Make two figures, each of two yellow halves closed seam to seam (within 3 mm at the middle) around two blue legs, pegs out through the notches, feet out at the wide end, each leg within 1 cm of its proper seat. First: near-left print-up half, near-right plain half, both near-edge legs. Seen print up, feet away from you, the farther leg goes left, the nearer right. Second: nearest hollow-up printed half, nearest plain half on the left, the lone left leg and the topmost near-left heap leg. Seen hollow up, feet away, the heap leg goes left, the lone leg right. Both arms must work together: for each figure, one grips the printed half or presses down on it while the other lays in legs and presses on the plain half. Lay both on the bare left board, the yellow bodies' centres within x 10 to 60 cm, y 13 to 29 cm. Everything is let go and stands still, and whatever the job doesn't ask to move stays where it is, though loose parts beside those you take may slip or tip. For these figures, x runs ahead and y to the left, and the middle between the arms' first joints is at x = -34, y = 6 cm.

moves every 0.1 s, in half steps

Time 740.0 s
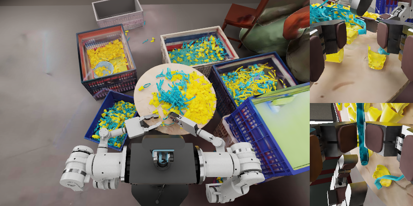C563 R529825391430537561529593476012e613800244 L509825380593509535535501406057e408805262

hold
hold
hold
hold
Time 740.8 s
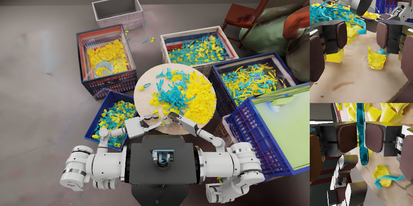C563 R529825391430537561529593476012e613800244 L509825380593509535535501406055e408805262

hold
hold
hold
hold
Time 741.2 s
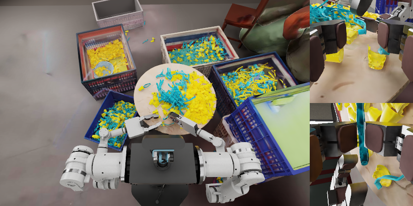C563 R529825391430537561529593476012e613800244 L509825380593509535535501406057e408805262

hold
hold
hold
hold
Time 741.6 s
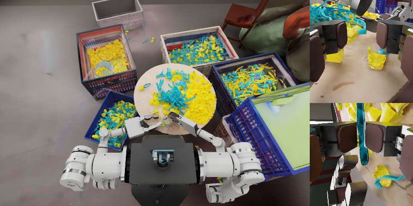C563 R529825391430538561529593476012e613800244 L509825380593509535535501406056e408805262

hold
hold
hold
hold
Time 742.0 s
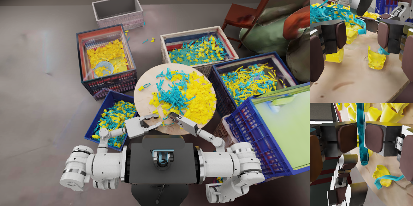C563 R529825391430537561529593476012e613800244 L509825380593509535535501406056e408805262

hold
hold
hold
hold
